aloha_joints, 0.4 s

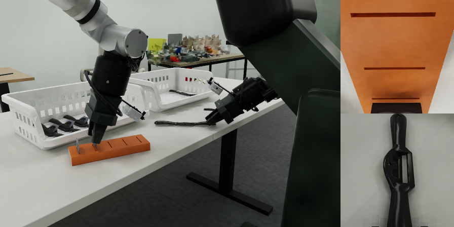R joints -22 -40 99 -89 77 53 25, 98 -66 18, 61 53 -59, 66 -75 0, 25. L joints -53 66 -95 -117 24 72 108, 181 321 60, 12 31 -94, -94 35 0, 43. Camera -387 640 307, 66 -69 -30, -73 -69 0
[-0.922, 1.147, -1.659, -2.034, 0.413, 1.251, 1.880, 0.48, -0.388, -0.691, 1.732, -1.554, 1.336, 0.923, 0.429, 0.28]

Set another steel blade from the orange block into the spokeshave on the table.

[-0.958, 1.292, -1.604, -2.213, 0.569, 1.103, 1.912, 0.00, -0.388, -0.691, 1.732, -1.554, 1.336, 0.923, 0.429, 0.00]
